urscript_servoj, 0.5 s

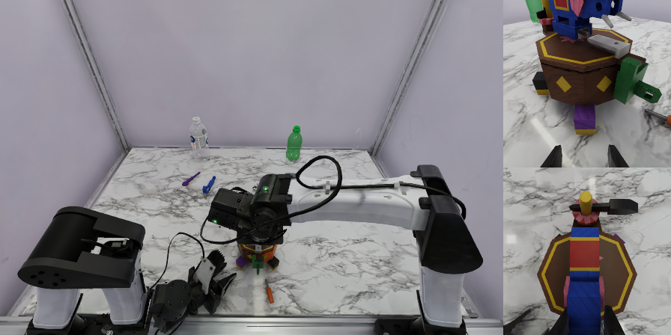R joints 74 114 99 -65 28 72, 192 -22 140, 50 0 -87, -1 -100 -1, 22. L joints -84 118 18 80 -38 -13, 139 58 35, 69 -68 -27, -70 -71 -1, 39. Camera -174 1 659, 77 -1 -64, 0 -100 1
servoj([1.2905, 1.9939, 1.7211, -1.1402, 0.4925, 1.2576]) # right
rq_move(196) # right
servoj([-1.4714, 2.0550, 0.3081, 1.3983, -0.6548, -0.2243]) # left
rq_move(150) # left

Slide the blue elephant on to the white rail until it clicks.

rq_move(226) # right
servoj([-1.4686, 2.0539, 0.2994, 1.4156, -0.6482, -0.2167]) # left
rq_move(153) # left
